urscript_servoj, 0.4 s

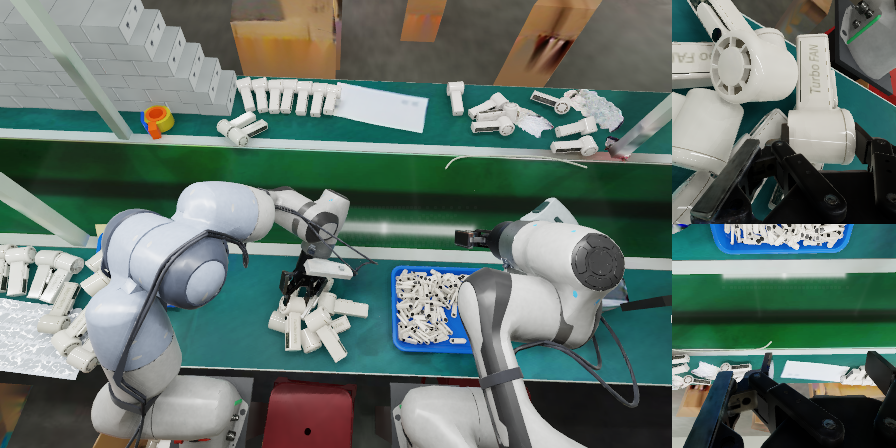R joints -1 -63 -8 -159 -4 127 -7, 355 -339 405, 50 2 -86, -2 100 1, 88. L joints 1 29 -34 -122 7 97 -62, 274 87 75, -69 32 -65, -13 82 55, 59. Camera 11 -21 1114, 45 0 -89, 3 -100 2
servoj([-0.0161, -1.0986, -0.1456, -2.7691, -0.0620, 2.2080, -0.1147]) # right
rq_move(0) # right
servoj([0.0146, 0.5014, -0.5897, -2.1296, 0.1254, 1.6929, -1.0791]) # left
rq_move(83) # left

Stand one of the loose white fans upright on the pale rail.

servoj([0.0176, 0.4767, -0.5917, -2.1541, 0.1175, 1.7027, -1.0702]) # left
rq_move(201) # left
